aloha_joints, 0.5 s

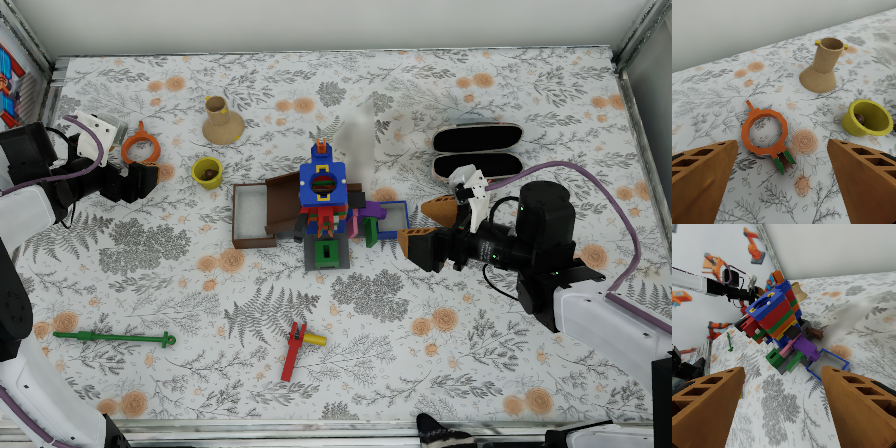R joints 10 84 32 24 -49 5, 327 -118 140, 44 84 -32, 72 -54 -44, 75. L joints 16 117 68 2 35 32, 499 357 58, 71 -38 -59, -48 -88 -1, 87. Camera 5 -2 845, 42 0 -91, -1 -100 -1
[0.281, 2.037, 1.184, 0.039, 0.609, 0.566, 0.94, 0.183, 1.474, 0.561, 0.425, -0.848, 0.094, 0.81]

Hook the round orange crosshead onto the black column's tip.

[0.306, 2.115, 1.181, 0.187, 0.617, 0.497, 0.95, 0.183, 1.474, 0.561, 0.425, -0.848, 0.094, 0.80]
